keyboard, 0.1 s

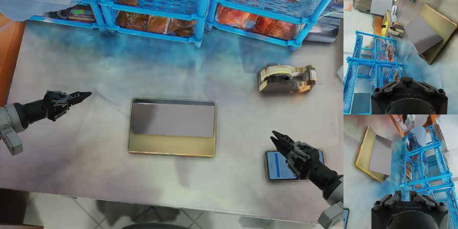R 255 923 220, -59 37 72, 4 -88 48, 19. L -223 966 348, 82 37 45, -23 92 -33, 0. Camera 1119, 0 96 29, 100 0 0

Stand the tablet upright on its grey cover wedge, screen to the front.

R> a3 f7 w3 i1 q1 l1 x6 L> d1 f6 s4 e1 j1
